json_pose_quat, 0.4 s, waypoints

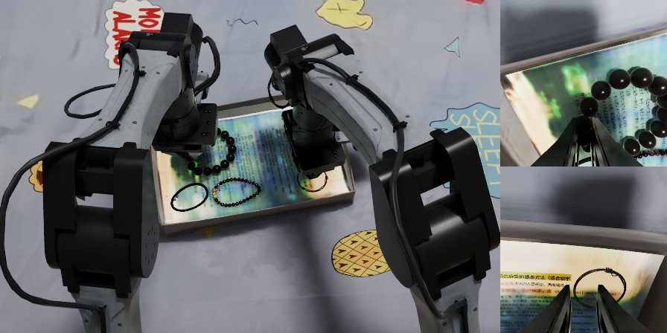R 374 -46 290, -8 -1 -100, -97 -23 8, 24. L 408 142 290, -4 -1 -100, -7 -100 1, 14. Camera 0 18 1122, 41 3 -91, -3 -100 -5
{"right": {"position": [0.374, -0.046, 0.290], "rotation": [0.029, 0.785, -0.618, -0.027], "gripper": 0.024}, "left": {"position": [0.408, 0.142, 0.290], "rotation": [0.005, 0.999, -0.035, -0.017], "gripper": 0.014}}

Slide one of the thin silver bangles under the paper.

{"right": {"position": [0.382, -0.043, 0.278], "rotation": [0.017, 0.788, -0.615, -0.019]}, "left": {"gripper": 0.010}}
